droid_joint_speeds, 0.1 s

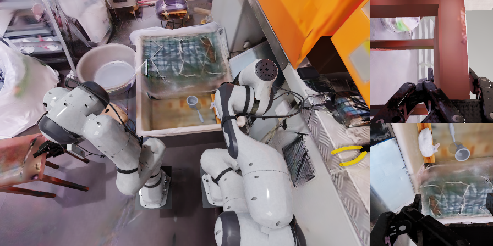R joints -6 -64 -4 -161 -1 126 -11, 346 -238 698, 48 0 -88, 0 100 -1, 88. L joints 56 21 -1 -139 110 97 -73, 98 751 494, -57 82 0, 0 0 100, 49. Camera -193 18 1400, 45 -2 -89, -3 -100 0

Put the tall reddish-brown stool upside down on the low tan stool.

[0.00, 0.00, 0.00, 0.00, 0.00, 0.00, 0.00, 0.00, -0.01, 0.00, 0.00, -0.01, -0.01, -0.01, -0.01, 0.91]
